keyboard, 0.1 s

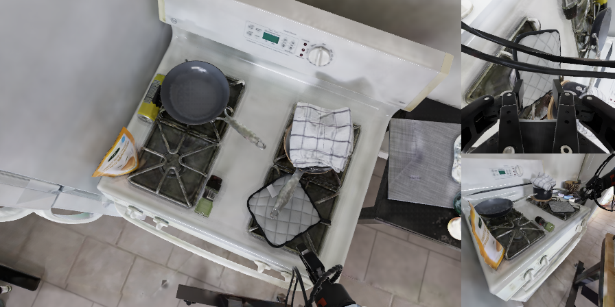R 188 831 -64, -31 64 71, -30 -77 56, 42. Camera 954, 0 97 23, 100 0 0

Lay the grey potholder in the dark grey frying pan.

> d2 f4 w1 i1 e1
